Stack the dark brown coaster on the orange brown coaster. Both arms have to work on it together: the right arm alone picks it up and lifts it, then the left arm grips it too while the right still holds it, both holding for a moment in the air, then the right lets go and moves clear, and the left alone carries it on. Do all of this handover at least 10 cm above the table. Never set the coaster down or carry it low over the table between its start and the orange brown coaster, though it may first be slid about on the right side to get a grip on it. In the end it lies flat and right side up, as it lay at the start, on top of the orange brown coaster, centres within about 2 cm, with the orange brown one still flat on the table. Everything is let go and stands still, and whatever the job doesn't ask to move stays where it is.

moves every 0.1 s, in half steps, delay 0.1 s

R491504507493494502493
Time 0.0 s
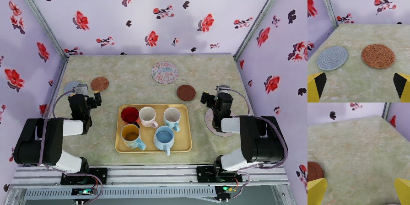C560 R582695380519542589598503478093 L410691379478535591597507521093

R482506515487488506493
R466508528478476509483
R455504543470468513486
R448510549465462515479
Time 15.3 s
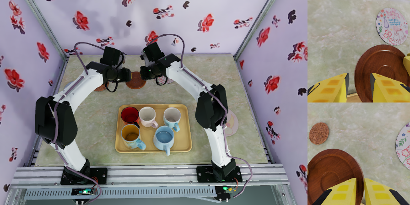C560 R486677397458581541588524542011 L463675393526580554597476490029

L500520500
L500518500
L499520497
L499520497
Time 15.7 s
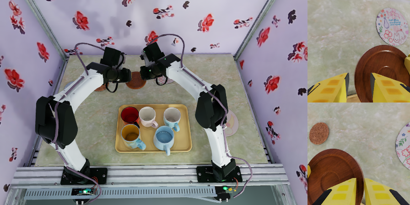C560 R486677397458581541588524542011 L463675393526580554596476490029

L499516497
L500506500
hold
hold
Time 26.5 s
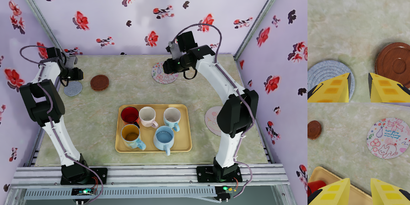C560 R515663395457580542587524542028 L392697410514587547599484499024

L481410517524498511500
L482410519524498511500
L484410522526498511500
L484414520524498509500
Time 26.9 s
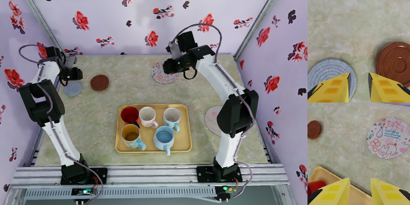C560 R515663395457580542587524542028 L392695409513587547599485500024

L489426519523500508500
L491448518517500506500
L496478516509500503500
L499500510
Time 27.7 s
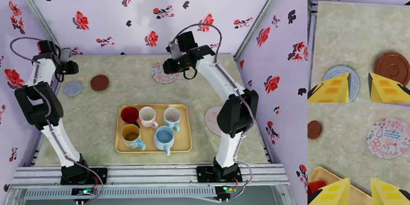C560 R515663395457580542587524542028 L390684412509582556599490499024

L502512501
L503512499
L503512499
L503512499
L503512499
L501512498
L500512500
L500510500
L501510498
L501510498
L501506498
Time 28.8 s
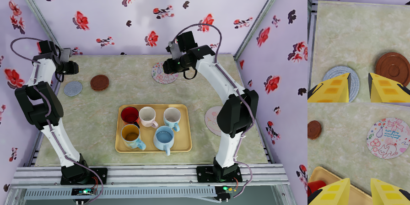C560 R515663395457580542587524542028 L389684412509582556599490499024

L501504498
L501504498
L501504498
hold
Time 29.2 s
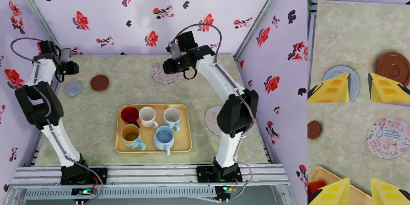C560 R515663395457580542587524542028 L389684412509582556599489499024

hold
hold
hold
hold
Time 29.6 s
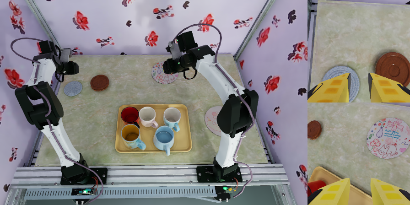C560 R515663395457580542587524542028 L389684412509582556599489499024

hold
hold
hold
hold
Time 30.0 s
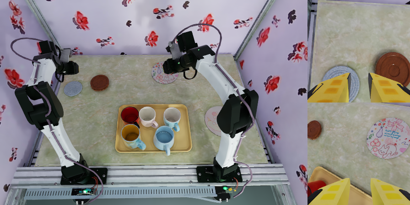C560 R515663395457580542587524542028 L389684412509582556599489499024

done
